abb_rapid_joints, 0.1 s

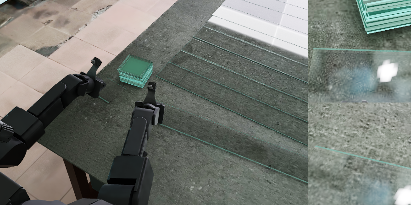R joints -40 -6 26 -47 -12 -2 33, 651 7 43, 74 28 -61, 36 -93 1, 8. L joints 32 -6 -2 59 6 -5 -40, 642 235 44, 78 -4 -63, -6 -100 -1, 10. Camera -83 -476 1055, 56 36 -75, 55 -84 0
T_ROB_R: MoveAbsJ [-40.0,-6.1,26.2,-46.6,-12.1,-2.2,33.2], vmax, fine, tool0;
T_ROB_R: g_MoveTo 8.4;
T_ROB_L: MoveAbsJ [32.3,-6.5,-2.2,59.0,6.2,-4.6,-40.1], vmax, fine, tool0;
T_ROB_L: g_MoveTo 9.5;

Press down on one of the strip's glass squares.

T_ROB_R: MoveAbsJ [-40.9,-6.6,26.5,-43.2,-12.4,-1.5,31.0], vmax, fine, tool0;
T_ROB_R: g_MoveTo 9.3;
T_ROB_L: MoveAbsJ [33.4,-6.3,-2.4,56.6,6.3,-4.7,-38.8], vmax, fine, tool0;
T_ROB_L: g_MoveTo 9.2;
